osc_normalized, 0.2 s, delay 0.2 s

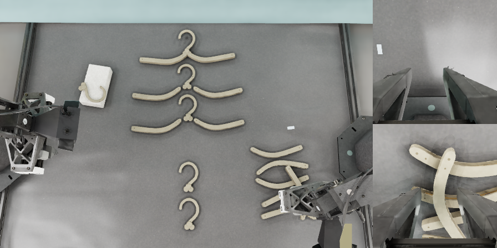R -102 -285 25, 1 -1 -100, -6 100 -1, 34. L -1 270 134, 0 -16 -99, -100 1 0, 29. Camera -154 -12 818, 28 1 -96, 2 -100 0

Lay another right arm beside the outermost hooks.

[-0.003, -0.004, -0.002, 0.000, 0.000, 0.000, 1.00, 0.000, 0.000, 0.000, 0.000, 0.000, 0.000, 0.07]
